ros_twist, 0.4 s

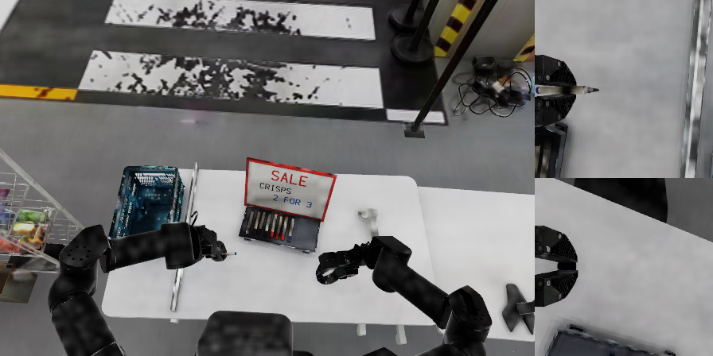R 361 -232 80, -7 44 -90, 98 21 2, 10. L 431 121 87, 7 -29 -95, 100 5 6, 10. Camera 35 -28 1380, 48 0 -88, 2 -100 2

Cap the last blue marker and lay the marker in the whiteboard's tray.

right_twist: {linear: {x: -0.030, y: 0.176, z: 0.057}, angular: {x: 0.55, y: 0.33, z: -1.20}}
right_gripper: {position: 0.000}
left_twist: {linear: {x: 0.021, y: -0.100, z: 0.100}, angular: {x: -0.66, y: 0.09, z: 1.25}}
left_gripper: {position: 0.000}
